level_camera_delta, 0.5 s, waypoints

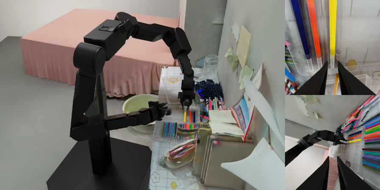R 122 901 1218, 68 13 73, 20 91 -35, 19. L 264 1050 1397, -1 100 -7, -99 0 16, 25. Base. Camera 1067, 0 56 83, 100 0 0

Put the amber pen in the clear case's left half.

R500500500500500500499 L507483497502500501501 B500500500
